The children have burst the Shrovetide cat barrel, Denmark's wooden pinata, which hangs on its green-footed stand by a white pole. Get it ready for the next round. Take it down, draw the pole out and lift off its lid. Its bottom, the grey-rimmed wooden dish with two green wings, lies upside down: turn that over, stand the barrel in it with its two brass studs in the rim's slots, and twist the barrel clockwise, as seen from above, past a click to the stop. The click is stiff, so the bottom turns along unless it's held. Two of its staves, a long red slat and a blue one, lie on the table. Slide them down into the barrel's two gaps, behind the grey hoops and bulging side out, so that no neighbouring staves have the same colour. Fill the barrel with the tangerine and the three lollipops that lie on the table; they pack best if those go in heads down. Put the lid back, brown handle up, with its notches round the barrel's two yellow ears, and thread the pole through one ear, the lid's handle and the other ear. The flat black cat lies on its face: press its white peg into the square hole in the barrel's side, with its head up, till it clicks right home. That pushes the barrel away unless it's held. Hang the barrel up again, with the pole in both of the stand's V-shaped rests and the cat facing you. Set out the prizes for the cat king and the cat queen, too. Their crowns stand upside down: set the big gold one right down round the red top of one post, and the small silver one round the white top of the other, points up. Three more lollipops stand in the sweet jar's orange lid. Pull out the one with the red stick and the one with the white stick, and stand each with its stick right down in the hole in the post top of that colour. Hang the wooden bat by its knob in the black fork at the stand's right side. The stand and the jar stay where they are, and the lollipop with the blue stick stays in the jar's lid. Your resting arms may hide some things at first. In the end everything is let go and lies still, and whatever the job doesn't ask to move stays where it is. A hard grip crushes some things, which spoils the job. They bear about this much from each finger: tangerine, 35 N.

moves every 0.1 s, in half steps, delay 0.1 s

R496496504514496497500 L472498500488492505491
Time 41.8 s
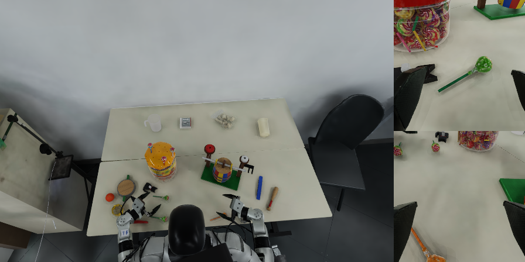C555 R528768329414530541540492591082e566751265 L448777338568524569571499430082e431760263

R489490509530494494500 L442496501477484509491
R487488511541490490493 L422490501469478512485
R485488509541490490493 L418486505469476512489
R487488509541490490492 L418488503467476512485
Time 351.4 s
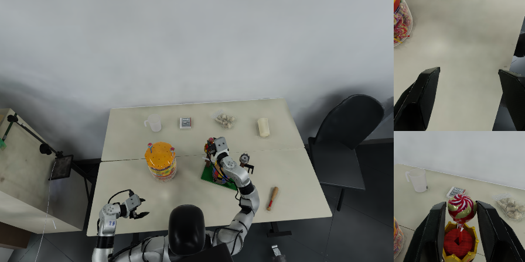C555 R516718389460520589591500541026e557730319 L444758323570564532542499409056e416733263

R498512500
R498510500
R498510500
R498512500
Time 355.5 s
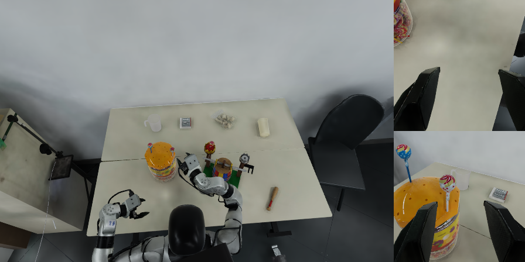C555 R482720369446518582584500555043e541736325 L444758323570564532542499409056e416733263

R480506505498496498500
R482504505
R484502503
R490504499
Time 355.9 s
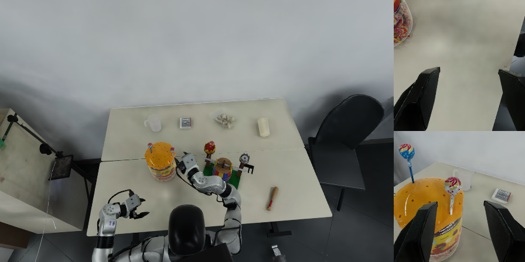C555 R480721370445519581583500556043e539736325 L444758323570564532542499409056e416733263

R494502500
R494502498
R496502498
R496502498
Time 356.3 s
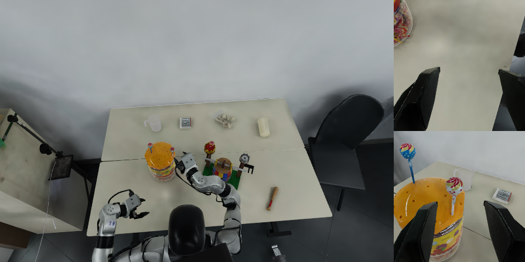C555 R479721370445519581583500556043e539736325 L444758323570564532542499409056e416733263

hold
hold
R481508517496498508500
R464518534491498514500
R468518540493500512500
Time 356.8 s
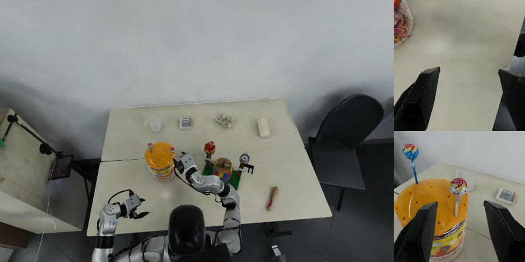C555 R475722372443519580582505557043e537736326 L444758323570564532542499409056e416733263

R478512535498502506500
R486504527
R485502521
R487502521
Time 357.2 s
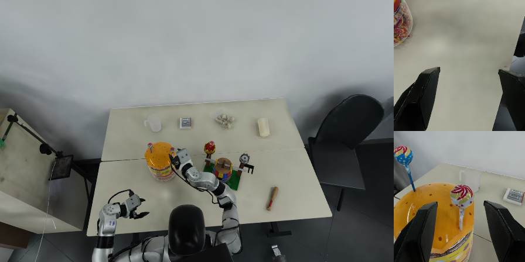C555 R472724378443519580582507556043e534736326 L444758323570564532542499409056e416733263

R485504519
R491502514
R496500506
hold
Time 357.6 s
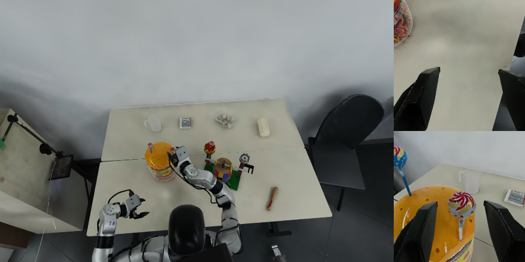C555 R471725380444519580582508556043e532735326 L444758323570564532542499409056e416733263

R498496498
R498496498500500500460
R498496498500500500460
R500498498500500500472
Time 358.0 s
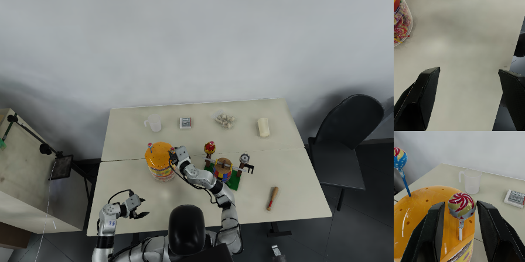C555 R470725380444519580582507556026e532735326 L444758323570564532542499409056e416733263

R500500498500500502475
R498500498500498502475
R500500498500500502475
R500486500
R502472500
R502456502
R504454502
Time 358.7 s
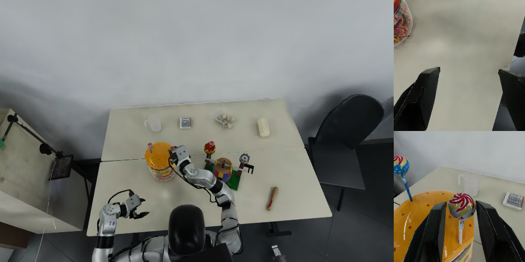C555 R471720380444518581583507556026e532733327 L444758323570564532542499409056e416733263

R528452502
R552452499498504498490
R572466498496506498490
R573476490498504498490
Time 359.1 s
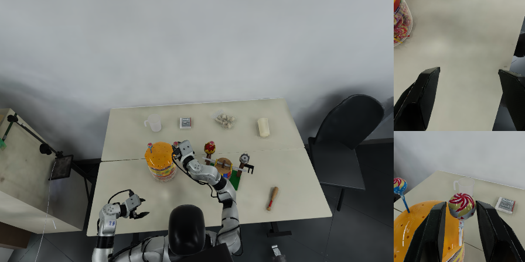C555 R478712381446518582584507554026e535728328 L444758323570564532542499409056e416733263

R577482490498504498490
R552492493
R551492493498502500490
R560490494500504500490
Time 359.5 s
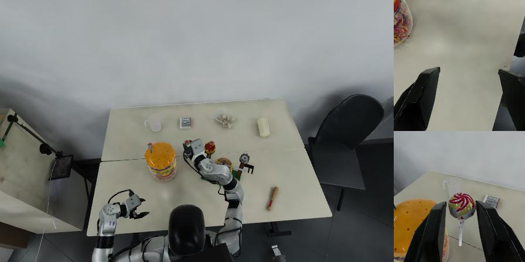C555 R489709380448519584585506552026e543726326 L444758323570564532542499409056e416733263

R579486493500506500490
R552490493
R551492493498500500490
R560492494498502498490e527496488
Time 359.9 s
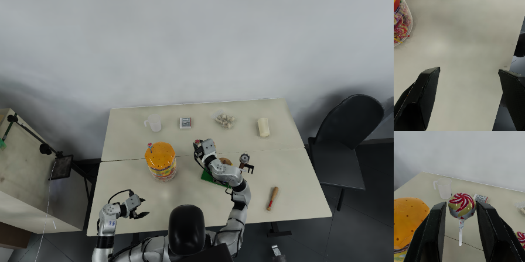C555 R501706379451518585587506549026e550725324 L444758323570564532542499409056e416733263

R580490495498506498490e535494482
R554494495
R558494497496504500490
R562494496496504500490
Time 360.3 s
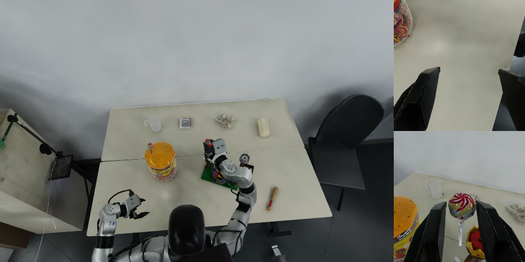C555 R512703378454517587589504546026e555724321 L444758323570564532542499409056e416733263

R580492497496506498490
R554498497
R558498501496506500490
R570498502496508500490
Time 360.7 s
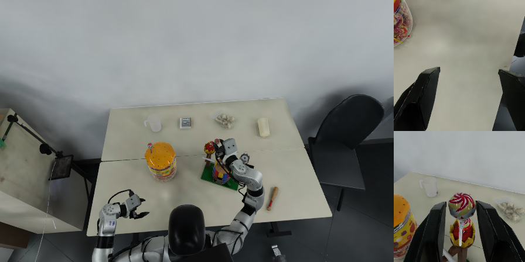C555 R522701377455518587589504545026e561721316 L444758323570564532542499409056e416733263

R588492501496510500490e545476453
R562498502496506500490e536480460
R560504504498508500490
R566512502498510500490
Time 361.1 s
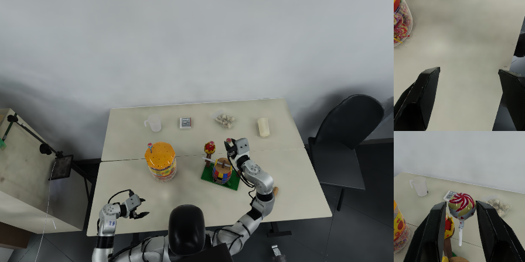C555 R534699376458519589591504542026e567718310 L444758323570564532542499409056e416733263

R586508501498516498490
R580516499502520498490
R570530500502522498490
R558532499502520498490
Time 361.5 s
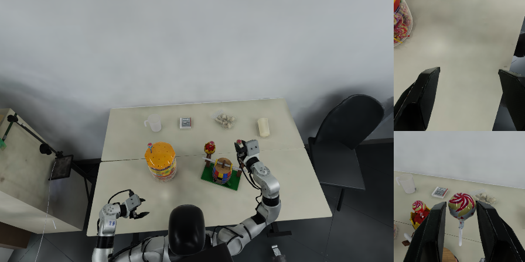C555 R547705376468521592595503532026e570719305 L444758323570564532542499409056e416733263

R548514497506518496490
R536508498504514498490
R526512500504512498490
R522514499502510498490
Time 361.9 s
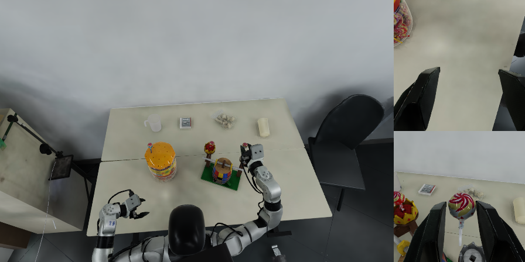C555 R553707376475519595597502525026e572724302 L444758323570564532542499409056e416733263

R522518499500510498490
R520514501502508498490
R518516501500508498490
R518514501500508498490
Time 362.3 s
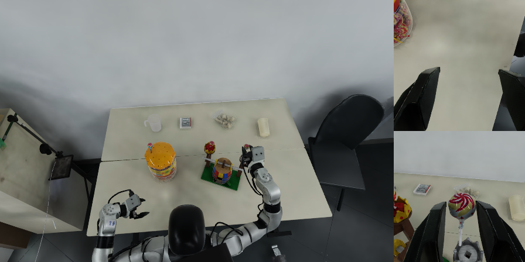C555 R555710376478519596597501522026e572727301 L444758323570564532542499409056e416733263

R518514499500508498490
R518514501500506498490
R514508501
R510502501
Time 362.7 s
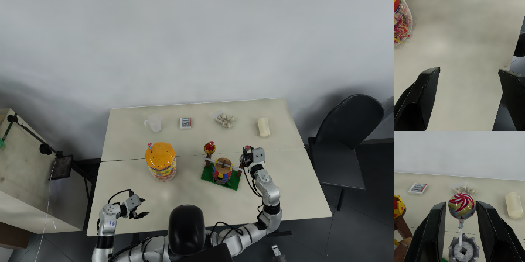C555 R556712376480518596598501520026e573728300 L444758323570564532542499409056e416733263

R508504500
R508506500
R508506500
R506502500
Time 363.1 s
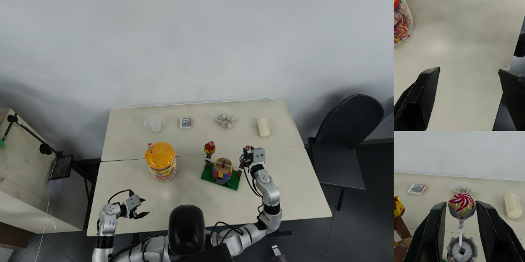C555 R557712376481518596598501519026e573728300 L444758323570564532542499409056e416733263

R504500500
hold
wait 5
R500508500
R500514498
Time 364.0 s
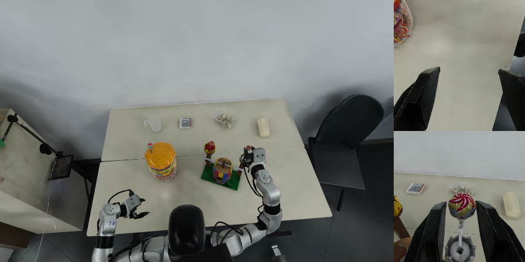C555 R558713376482519596598500519026e573729299 L444758323570564532542499409056e416733263

R500514498
R496510498
R496508500
R496510500
